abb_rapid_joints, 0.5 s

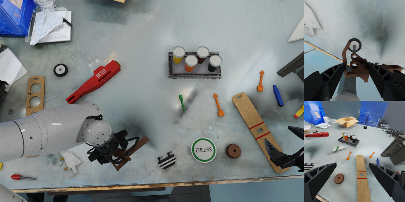R joints 11 56 -6 -129 54 31 48, 261 -410 245, 75 30 -58, 39 -92 3, 89. L joints 136 53 -120 -124 146 4 48, 252 127 116, -21 -15 -97, 59 -81 0, 62. Camera 120 6 1026, 34 -2 -94, -5 -100 0
T_ROB_R: MoveAbsJ [11.4,56.0,-6.3,-129.4,54.3,31.4,47.8], vmax, fine, tool0;
T_ROB_R: g_MoveTo 89.1;
T_ROB_L: MoveAbsJ [136.0,53.2,-120.0,-123.9,146.3,3.9,47.9], vmax, fine, tool0;
T_ROB_L: g_MoveTo 61.7;

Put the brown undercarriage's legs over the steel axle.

T_ROB_L: MoveAbsJ [137.2,53.5,-119.7,-123.6,147.0,3.7,47.0], vmax, fine, tool0;
T_ROB_L: g_MoveTo 20.6;
